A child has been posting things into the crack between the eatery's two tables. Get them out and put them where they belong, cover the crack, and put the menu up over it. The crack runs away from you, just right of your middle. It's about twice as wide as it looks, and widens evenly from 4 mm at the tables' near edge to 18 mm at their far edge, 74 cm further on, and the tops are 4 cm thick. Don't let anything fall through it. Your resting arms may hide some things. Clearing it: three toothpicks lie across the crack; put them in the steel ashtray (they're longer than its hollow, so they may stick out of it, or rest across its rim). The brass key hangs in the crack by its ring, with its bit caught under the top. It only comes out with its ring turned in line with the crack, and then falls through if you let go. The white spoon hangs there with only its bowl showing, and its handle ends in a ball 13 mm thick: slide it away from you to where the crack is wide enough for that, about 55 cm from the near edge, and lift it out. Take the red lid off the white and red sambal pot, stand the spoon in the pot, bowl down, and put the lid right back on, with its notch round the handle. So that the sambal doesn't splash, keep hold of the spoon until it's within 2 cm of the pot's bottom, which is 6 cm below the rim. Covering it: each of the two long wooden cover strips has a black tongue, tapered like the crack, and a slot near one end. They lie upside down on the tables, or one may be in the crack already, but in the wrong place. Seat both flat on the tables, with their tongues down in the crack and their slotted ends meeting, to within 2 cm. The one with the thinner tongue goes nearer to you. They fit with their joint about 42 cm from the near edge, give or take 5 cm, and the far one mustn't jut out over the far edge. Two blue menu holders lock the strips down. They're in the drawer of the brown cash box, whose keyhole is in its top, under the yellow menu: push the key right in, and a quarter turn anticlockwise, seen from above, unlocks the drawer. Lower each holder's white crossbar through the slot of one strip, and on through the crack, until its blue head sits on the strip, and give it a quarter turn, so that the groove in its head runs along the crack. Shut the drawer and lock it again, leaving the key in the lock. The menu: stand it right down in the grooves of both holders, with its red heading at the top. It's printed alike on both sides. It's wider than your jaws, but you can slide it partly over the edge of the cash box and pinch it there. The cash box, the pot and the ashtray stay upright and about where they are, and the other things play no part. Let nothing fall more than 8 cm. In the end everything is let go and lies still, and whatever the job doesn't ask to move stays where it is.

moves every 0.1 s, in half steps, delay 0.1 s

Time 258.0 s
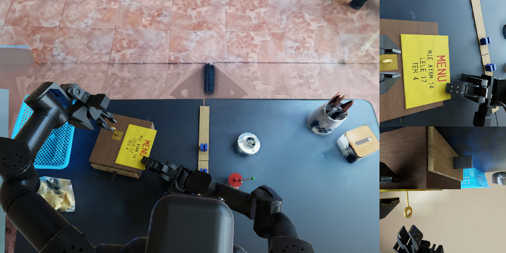C566 R447791346411500546500400500018e555740283 L419764373550585482467499406025e383691304

R496500501 L498482502
L501482504
R496500501 L501486504
L501490504
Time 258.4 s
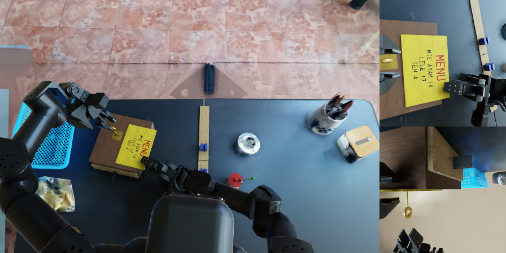C566 R446791347411500546500400500018e555740283 L419762373550585482467499406025e382690303

L498494502
L499494504
L501494504
L501494504
L501494504
L501494504
L501494504
L501494504
L500494502
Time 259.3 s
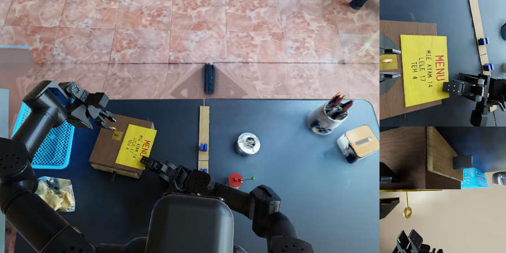C566 R446791347411500546500400500018e554740283 L419762373550585482467499406025e382689303

hold
hold
R500498500500500500482
R500498500500500500482
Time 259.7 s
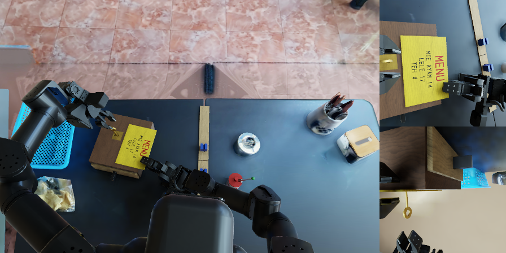C566 R446791347411500546500400500011e554740283 L419761373550585482467499406025e382689303

R500498500500500500490
hold
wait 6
R504490499
R506478497
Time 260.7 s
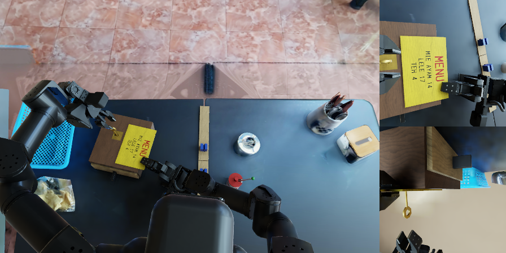C566 R446790346411500545499400500002e557740283 L419761373550585482467499406025e382689303

R512458498499500494499
R518446499500498488499
R528436499498496478499
R533436500496496468499
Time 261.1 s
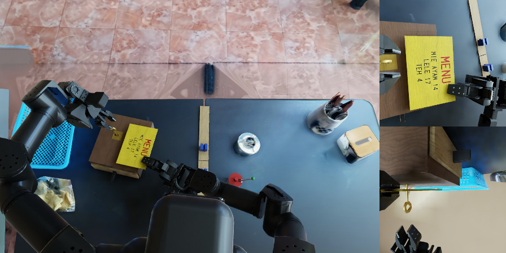C566 R451782345411515544485401503002e568735285 L419761373550585482467500406025e382689303

R535430500498496466499
R533428500498494464499e561442534
R535434500498494464499e551438537
R538440499499494464499
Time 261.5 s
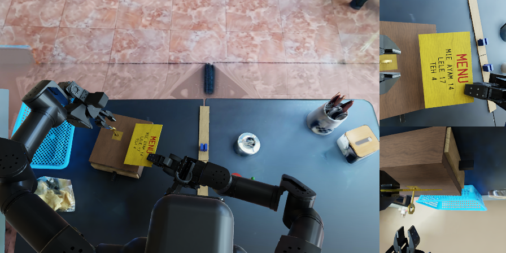C566 R457772345417538540461408506002e579728288 L419761373550585482467500406025e382689303

R546458496498494464499
R552468497498494464499
R559482499497494462499
R563488499497494462499
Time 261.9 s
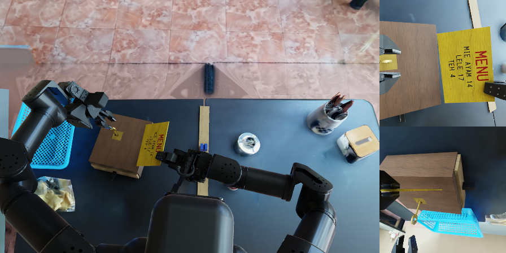C566 R468767343429561536437422507002e586717293 L419761373550585482467500406025e382689303

R565494498495494462499
R566496496495494462499
R567494498497494462499
R565496498497494462499
